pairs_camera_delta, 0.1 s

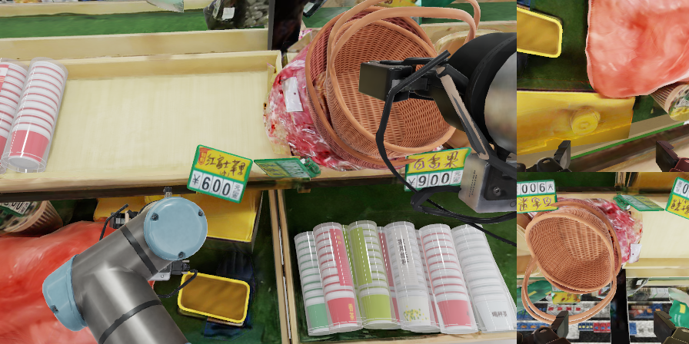R 168 -112 376, -5 -37 93, -100 5 -3, 88. L -219 100 700, -40 10 91, -92 -12 -39, 88. Camera 1046, 0 -59 -81

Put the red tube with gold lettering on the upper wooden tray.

R: position x=+0 y=+0 z=+0 grip=+1 | L: position x=+6 y=+23 z=+3 rotation rx=+0.7 ry=+0.0 rz=+0.3
